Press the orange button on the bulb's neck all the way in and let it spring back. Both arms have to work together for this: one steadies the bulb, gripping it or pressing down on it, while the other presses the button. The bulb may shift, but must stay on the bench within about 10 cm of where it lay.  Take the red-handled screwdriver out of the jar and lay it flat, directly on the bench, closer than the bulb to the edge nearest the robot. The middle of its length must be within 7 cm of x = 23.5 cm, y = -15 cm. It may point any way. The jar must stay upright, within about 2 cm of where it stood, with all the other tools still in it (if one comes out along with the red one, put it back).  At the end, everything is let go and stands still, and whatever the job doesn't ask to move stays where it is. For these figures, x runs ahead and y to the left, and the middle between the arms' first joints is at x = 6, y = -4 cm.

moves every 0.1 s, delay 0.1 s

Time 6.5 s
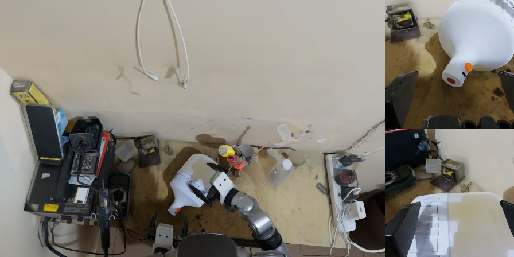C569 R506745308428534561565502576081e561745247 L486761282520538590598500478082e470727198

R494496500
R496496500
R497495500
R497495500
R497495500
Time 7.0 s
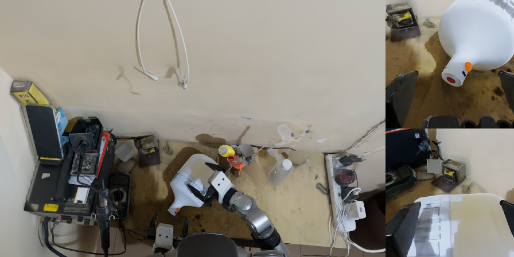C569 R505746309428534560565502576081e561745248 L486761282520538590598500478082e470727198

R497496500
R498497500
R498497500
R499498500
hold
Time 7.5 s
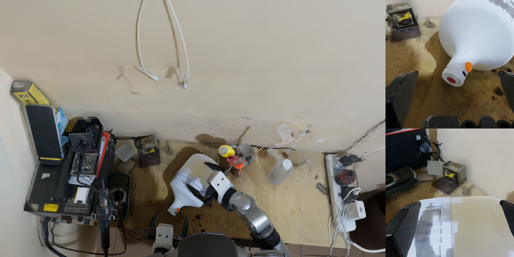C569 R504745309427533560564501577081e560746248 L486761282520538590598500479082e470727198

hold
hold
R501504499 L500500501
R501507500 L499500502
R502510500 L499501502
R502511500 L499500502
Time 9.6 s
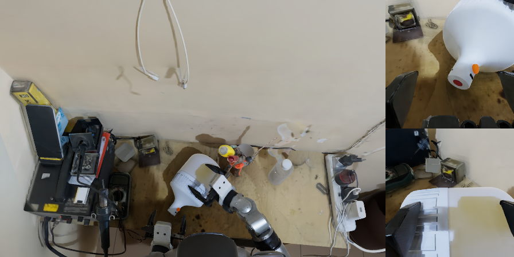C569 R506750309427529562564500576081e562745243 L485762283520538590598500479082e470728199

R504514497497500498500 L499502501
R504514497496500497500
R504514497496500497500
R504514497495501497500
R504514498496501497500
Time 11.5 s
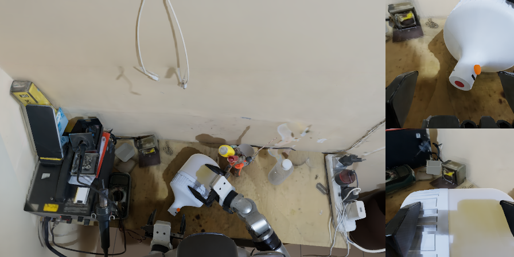C569 R505750309426527562564499577081e562745242 L484762284520538590598500478082e469729200

R504511498496501498500 L491504507
R504511498496501498500 L491504505
R503511498496500497500 L492504504
R503510498496500497500 L495503503
R504511498496501497500 L496502502
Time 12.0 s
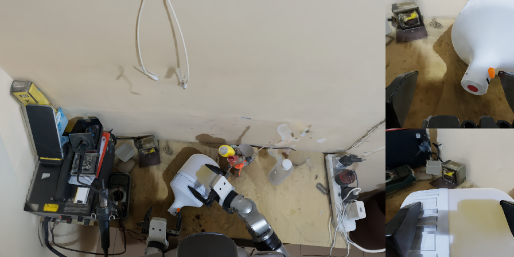C569 R505750309426527562564499577081e562745242 L481764286520538590598500478082e468731202

R504511498496501498500 L497501501
R504511498496501498500 L497501501
R503511498496501498500 L497501502
R503510498496501497500 L497501502
R503510498496501497500 L497501502
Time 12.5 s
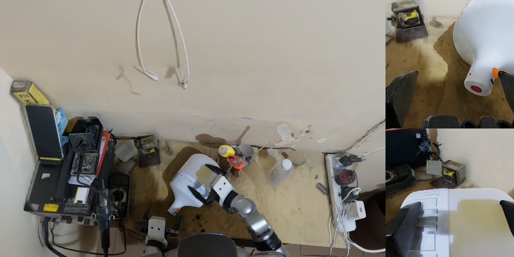C569 R505750309426527562564499577081e562745242 L481764287521538590597499478082e468732202

R504511498496501497500 L496501502
R504511498496501498500 L496501502
R504511498496501498500 L496501502
R503511498496500498500 L496501502
R503510498496500498500 L496501501
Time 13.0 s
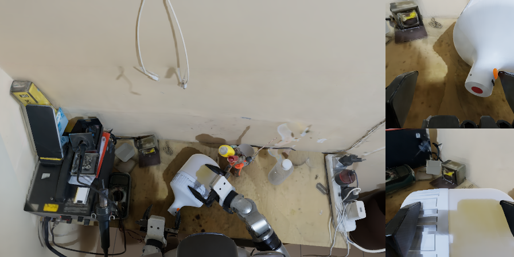C569 R505750309426527562564499577081e562745242 L481764287522538590597499477082e467733203

R503510498496500498500 L496501501
R503510498496501498500 L496501501
R503510498496500498500 L496501500
R503510498496500498500 L497501500
R503510498496501498500
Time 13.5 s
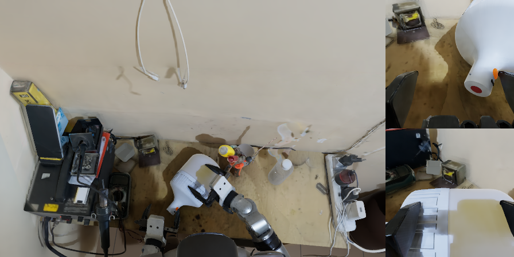C569 R505750309426527562564499577081e562745242 L480764288521538590597499478082e467733203

R503510498496501498500
R503510498496501498500
R503510498496501498500
R503510498496501498500
R503511498496501498500
R503511498496500498500 L505499496
R503511498496500498500 L509497492
R503510498496501498500 L510495493
R502503498496501498500 L510490498504501499500
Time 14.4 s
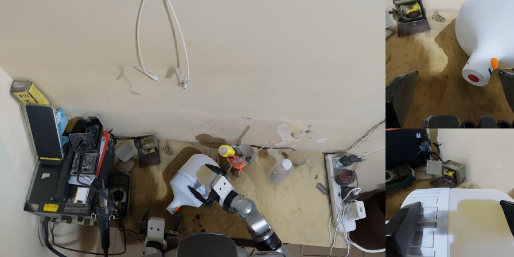C569 R505750309426527561564499577081e563745243 L481766285519542589598499479082e468732202

R502497499497501498500 L507490501504501499500
R502493499496500498500 L506491501504501499500
R501488500 L505492501503501500500
R500486500 L505492502503501500500
R503484498503500502494 L505492501503501499500
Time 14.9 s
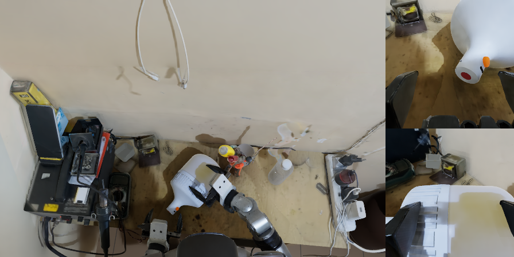C569 R506750308428535560564500577081e563745244 L482765284519540589598500479082e469730201

R506480497508500504494 L505492500
R507475497511499505500 L505492500
R507472498513499505500 L505491501503501499500
R505474500512499505500 L505491501503501499500
R507478498513499505491 L503491501503501499500
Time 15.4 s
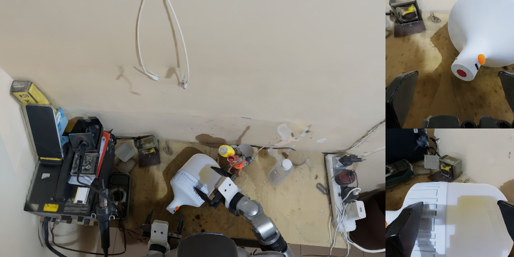C569 R510747306428532562565497576076e565744241 L483765284520541589598500479082e469729200

R510480498514499505491 L502492500503501499500
R513481497515499504494 L501491500503501499500
R514481498516500504500 L500491501503501499500
R510483498514500504500 L500491501503501499500
R511483498514500504491 L500491501503501499500
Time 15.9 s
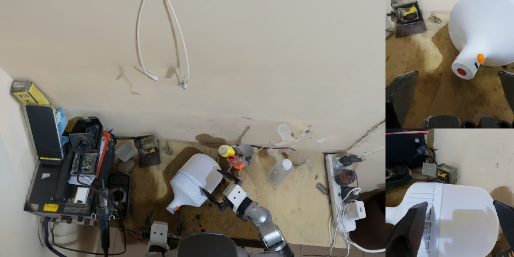C569 R516744304427520566565489575067e568741232 L482764283519541589598501479082e469728199

R512483497514499503491 L500491501503501499500
R514483496515499503495 L499491502503501499500
R515483496516499503500 L499491502503500498500
R511485497513499503500 L500491501503500498500
R512485499514500503493 L500491501503501498500
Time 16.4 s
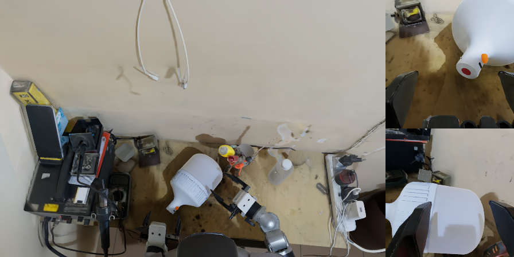C569 R521743302427510567565482574059e568740227 L481763282519541589598501479082e468727199

R514485499514500503493 L499491501503501499500
R517485499515500504500 L498491501503501499500
R517485499516499504500 L498491501503501498500
R516484503515500504500 L498491501503501498500
R516484505514500504500 L499491501503501498500
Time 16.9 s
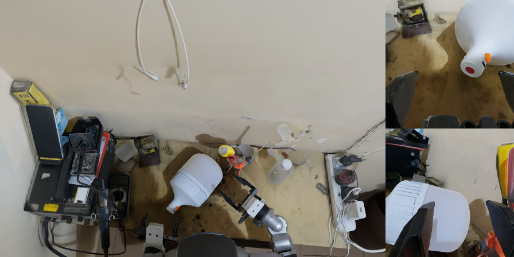C569 R527741301426499567565472571053e568739225 L479762282519541589598501479082e467726198

R514484507513500504500 L499491501503501499500
R514486506513500504500 L499491502503501499500
R513486506512500504500 L500492502503501499500
R512487505511500503500 L500492502503501499500
R510487505510501503494 L500493501
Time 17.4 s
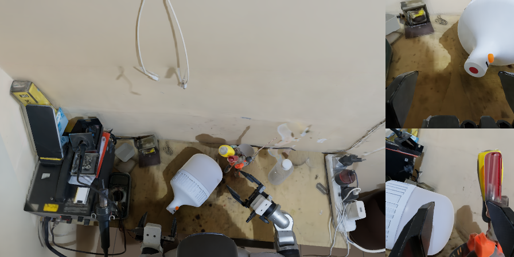C569 R532739304426490566565465567053e568741228 L478762281519540589598501479082e467725198

R509487505509501503494 L500493501
R508487505509501503500 L501493502
R508487504508500503500 L501493502
R508488504508500503500 L501493501
R507488503508500503500 L501493501
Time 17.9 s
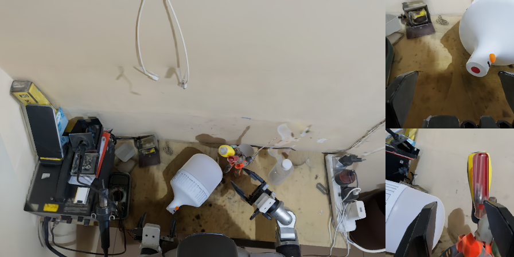C569 R535739306426485565565462565047e567742232 L477761281519540590598501479082e466725198

R507488503508501502500 L501493502
R506488503507501502500 L502493502503500498500
R506487503507501502500 L502493502
R506487503507501503500 L502493502
R506488502507501503500 L501494501
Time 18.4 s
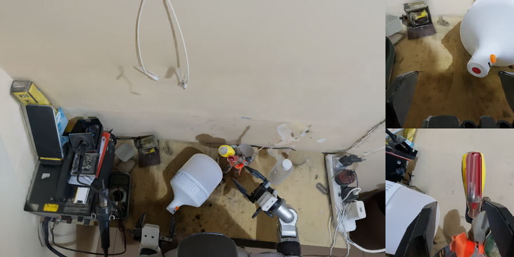C569 R536738307426482565566459564047e567742234 L477760281519539590598501479082e466724198

R506488502507501503500 L500496501
R506488502508500502500 L500498500
R506487503508500502500 L499499500
R506488503507501502500
R506488502507501503500
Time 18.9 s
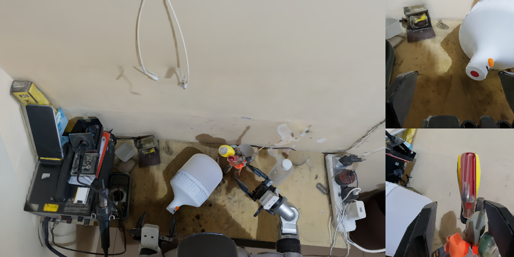C569 R538738309426480564565458563047e567743236 L477759281520538590598500479082e466724198

R506488502507501503500 L499499500e494498500
R506487502507501502500 Le493498500
R505488501506501502500
R504488500506501502500
R503488500506501502500
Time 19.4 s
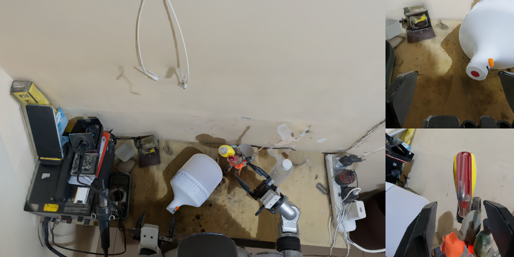C569 R539738309426478564566457562047e567743237 L476759281520538590598500478082e465724198

R503488500506501502500
R503489500505501501500
R502491500504501501500
R501494500
R500496500
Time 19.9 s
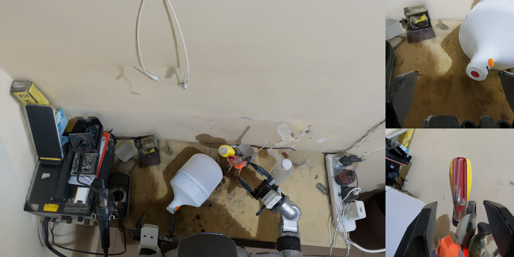C569 R539736309427475563567456560047e567743238 L476759281520538590598500478082e465724198

R500498500
hold
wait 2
R496498503500498500500
R493497505500497500500
R490497506500496500500
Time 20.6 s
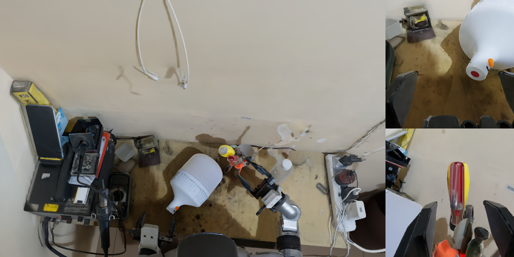C569 R539734310427473563567455559047e567743238 L476759281520538590598500478082e465724198

R490499505499496499500
R490500505499496499500
R492502504499496499500
R492502503499497498500
R493503503
